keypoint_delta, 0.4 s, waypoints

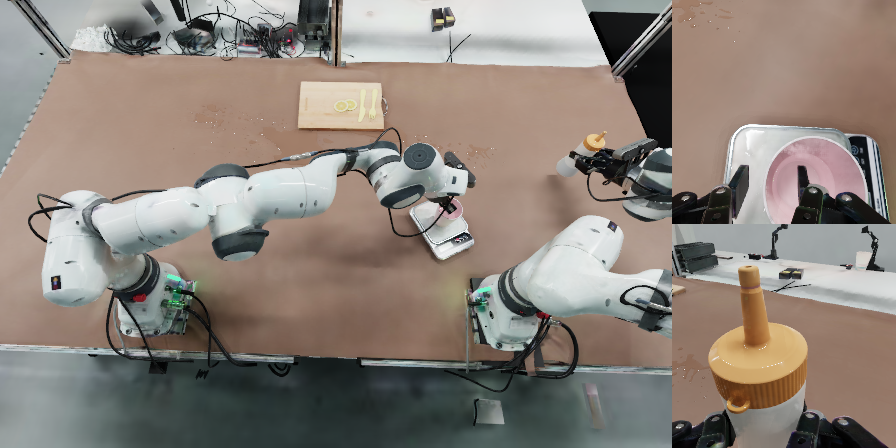R 809 880 658, -33 47 82, 92 -5 40, 43. L 354 924 491, 45 88 14, 47 -10 -88, 41. Camera 1026, 1 91 41, 100 -2 0

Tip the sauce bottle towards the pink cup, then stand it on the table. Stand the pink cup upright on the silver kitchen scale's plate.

R409466485531558458447554440 L495492499505498493499500506
